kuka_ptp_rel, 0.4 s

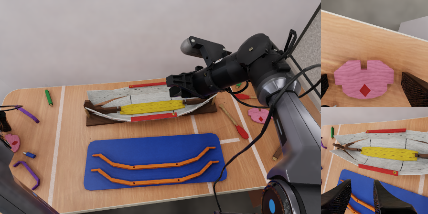R joints -11 78 -61 40 66 -28, 301 -82 212, 35 52 -77, 19 -85 -49, 30. L joints 43 125 -92 -1 62 -62, 319 440 17, 0 0 -100, 97 25 0, 99. Camera -31 6 646, 56 -7 -83, -12 -99 0

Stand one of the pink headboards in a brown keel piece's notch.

R: GRIP(29.6)
L: PTP_REL {A1 -0.01, A2 0.41, A3 -0.71, A4 -0.23, A5 0.83, A6 0.17}
L: GRIP(66.1)
